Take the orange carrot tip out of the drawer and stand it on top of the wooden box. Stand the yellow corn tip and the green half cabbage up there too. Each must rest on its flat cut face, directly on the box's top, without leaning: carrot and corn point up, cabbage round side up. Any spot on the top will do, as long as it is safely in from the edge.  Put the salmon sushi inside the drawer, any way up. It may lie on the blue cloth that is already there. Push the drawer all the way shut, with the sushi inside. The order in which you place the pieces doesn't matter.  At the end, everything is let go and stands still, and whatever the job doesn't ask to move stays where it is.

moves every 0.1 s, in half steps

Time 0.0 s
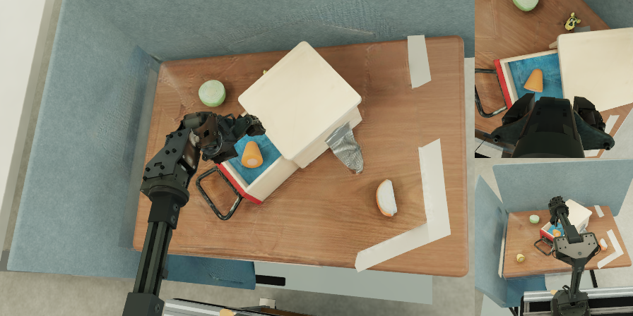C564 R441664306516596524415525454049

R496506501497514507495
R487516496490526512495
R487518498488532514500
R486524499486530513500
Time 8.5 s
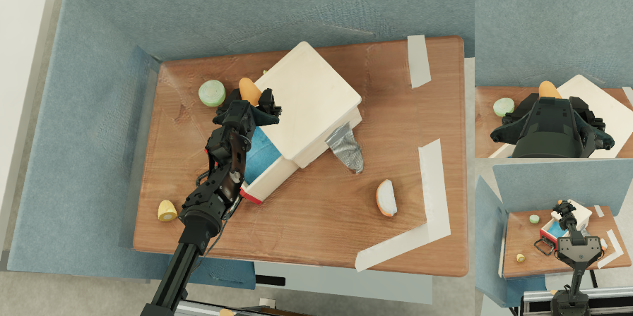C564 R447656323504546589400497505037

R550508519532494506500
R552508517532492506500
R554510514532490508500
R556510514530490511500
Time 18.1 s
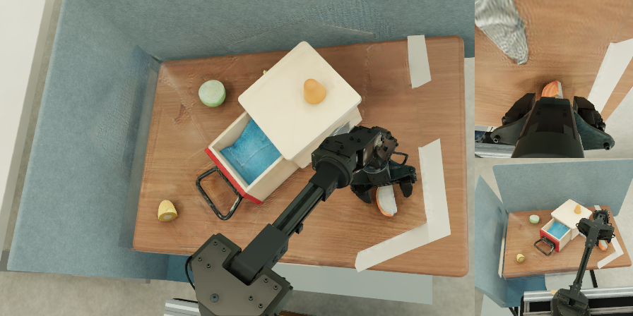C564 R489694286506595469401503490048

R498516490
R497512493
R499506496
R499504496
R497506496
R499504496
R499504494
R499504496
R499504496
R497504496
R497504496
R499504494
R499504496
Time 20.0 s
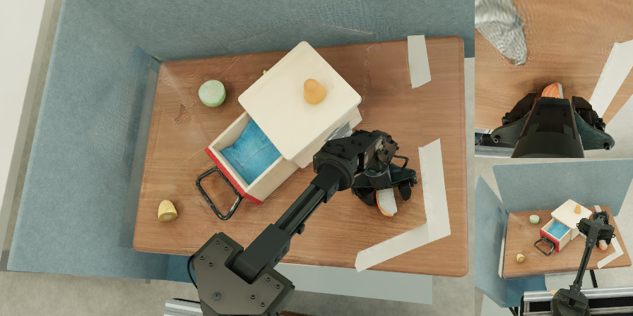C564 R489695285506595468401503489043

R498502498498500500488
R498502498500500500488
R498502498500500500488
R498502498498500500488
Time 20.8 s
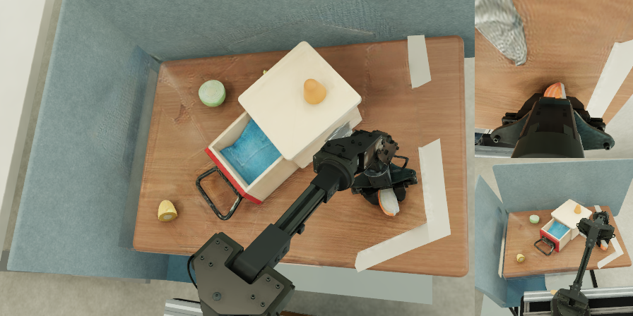C564 R489695285506595468401503489028

R498502498500500500504
hold
hold
R497502496
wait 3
R494472509
R489440518502500498500
R471418530511504494500
R455402541522508488500
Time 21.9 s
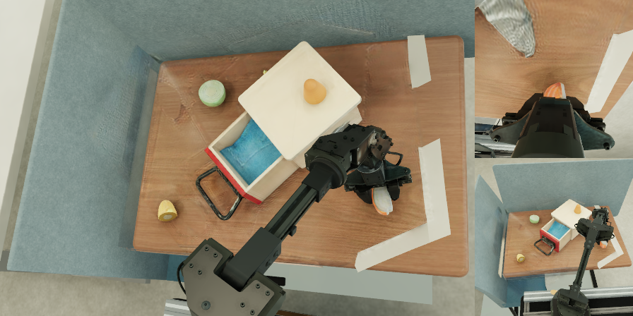C564 R486687286505595468400503493028

R435400545528508487500
R424408541528508489500
R417414536531508490500
R411420533531506492500
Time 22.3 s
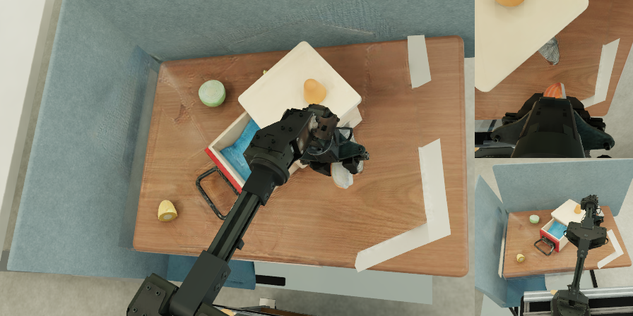C564 R473671294511598486401512504028

R416436530526504497500
R420452527520502500500
R427464524516504501500
R423480523513504504500
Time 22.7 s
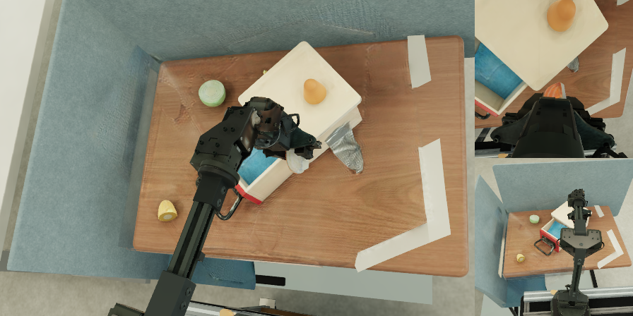C564 R459663299511599498401511511028

R419494523509504506500
R421502523505504507500
R425514522502508510500
R427526522502514510500
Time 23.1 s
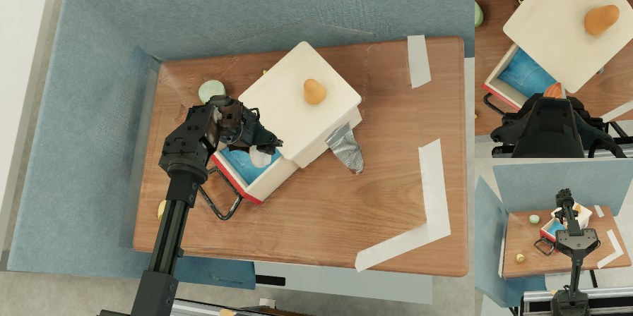C564 R446663302506600501402506517028

R433528523501514508500
R452544517499508506500
R472554511499504504500
R483550507498506502500
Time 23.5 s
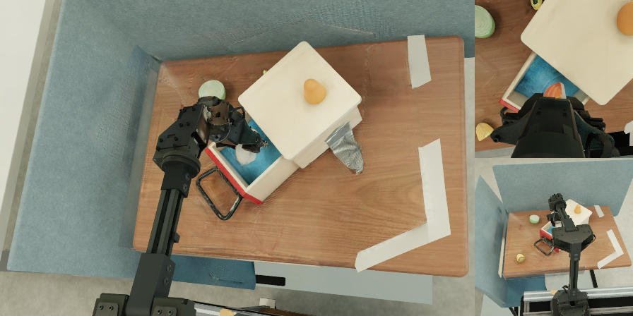C564 R438672306502600503403502526028

R484544503498506502500
R488536502
R492530500
R494524499
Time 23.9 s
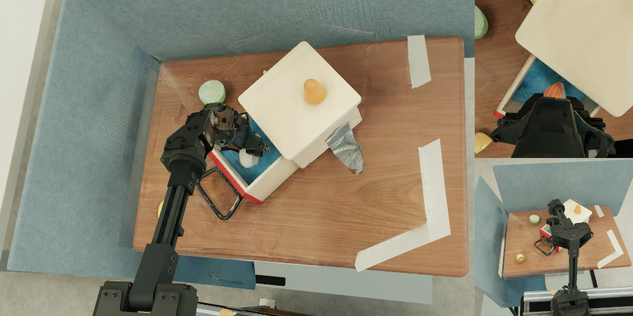C564 R437678306502600503404501528028

R494520499
R494518499
R494516499
R494516499
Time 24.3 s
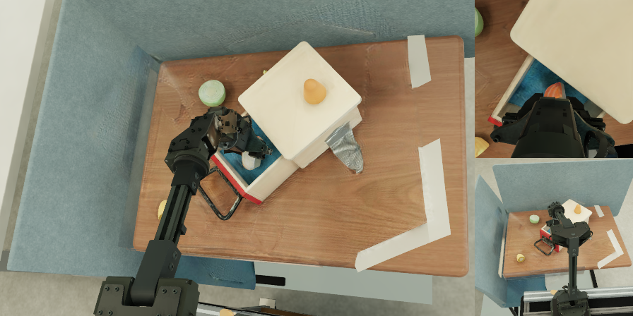C564 R437681306502600502404501528028

R494516499
R494510499
R494504499
R494502501
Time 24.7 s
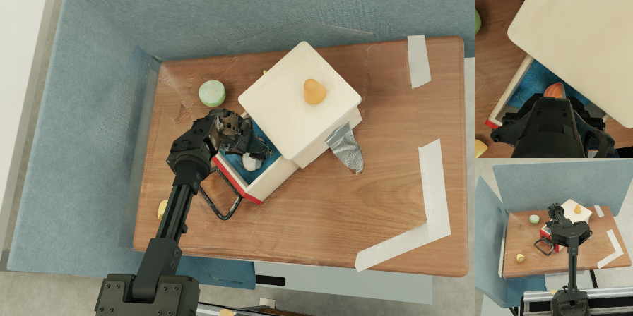C564 R436683306502600502404501528028

R494502501
R494502501
R494502501
R496502501
R496500501
R496502501
R496502501
R496502501
R496502501
R494500501
R496502501498500500514
R496502501498500500511
R496502501500500500507
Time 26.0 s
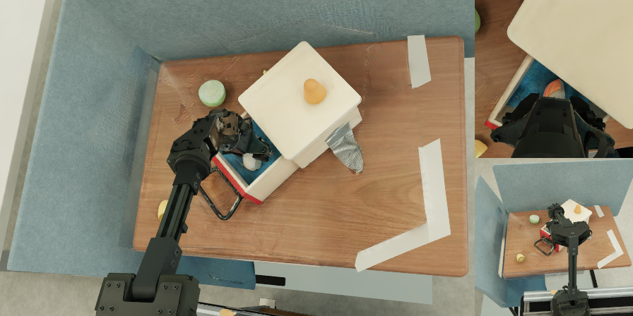C564 R436683306502600502404501528038

R494498503
R496500501
R494500503
R494500503
R494500501
R494500501
R496500501
R496500501
R496500501
R496500501
R496500501
R496500501
R494500501
R496500501
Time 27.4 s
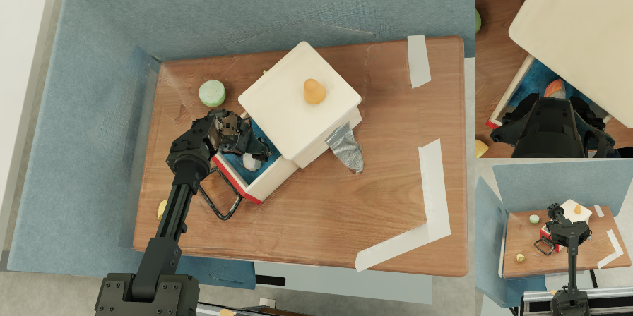C564 R436683306502600502404501528038

hold
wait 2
R498464502
R498430500
R493422495505512493500
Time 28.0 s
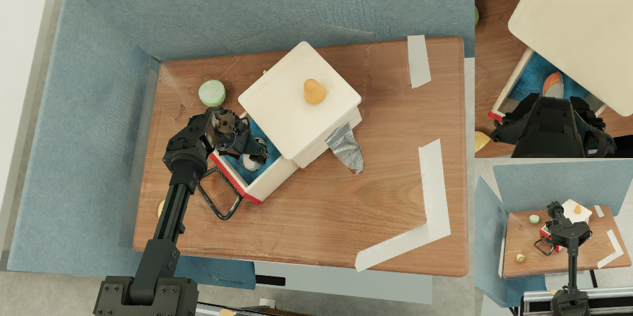C564 R436679304502600498405503531038

R488424492512524488500
R483448485513526481500
R481464483512528479500
R478474480513528481500
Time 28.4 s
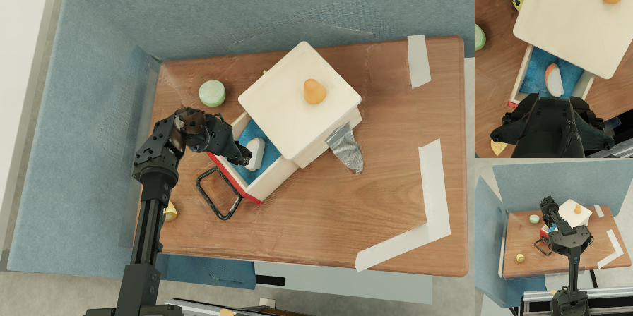C564 R433670302514599505415510552038

R479484475513528481500
R481490473514526479500
R481492473514526479500
R479498473516524479500
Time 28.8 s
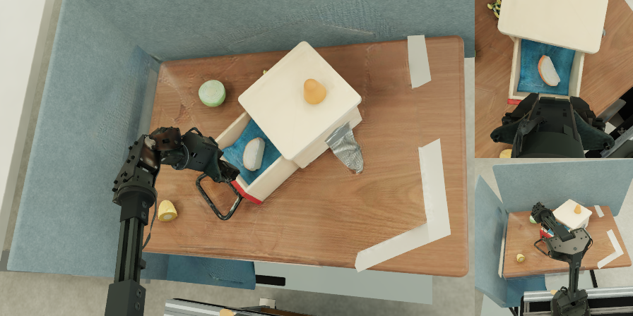C564 R430669297530595509431515570038

R479502473516522479500
R478508471518520478500
R478514471520520476500
R478522471522514476500
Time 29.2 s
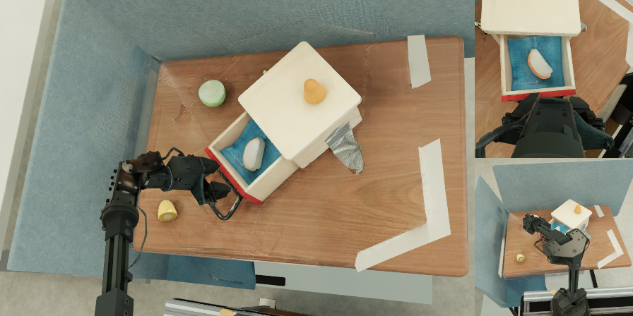C564 R427671292546587516447513584038

R481528475518508476500
R484524481511504484500
R492524489506502489500
R501524494504500491500
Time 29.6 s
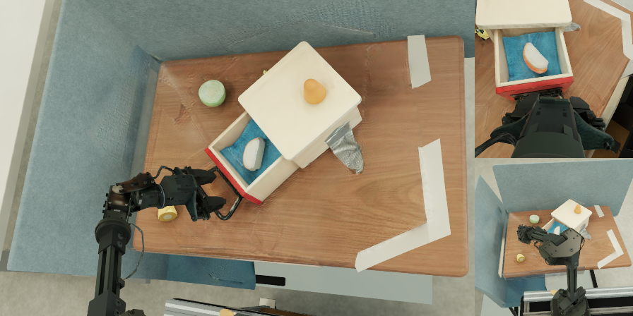C564 R424675289555580521452510587038

R504524497503500493500
R502520500
R500518500501500496500
R502516500
